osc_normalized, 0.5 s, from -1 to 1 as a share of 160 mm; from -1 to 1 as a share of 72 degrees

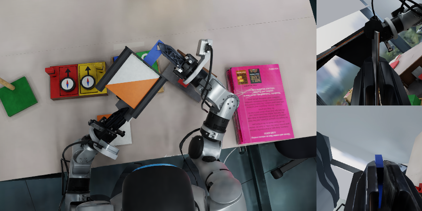R 385 -37 242, 66 70 26, 36 1 -93, 8. L 241 62 187, 48 -77 43, -38 -62 -68, 3. Camera 81 0 921, 22 -2 -97, -10 -100 0

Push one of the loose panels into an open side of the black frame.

[0.000, 0.000, 0.000, 0.000, 0.000, 0.000, 1.00, 0.052, -0.056, 0.019, 0.000, 0.000, 0.000, 1.00]
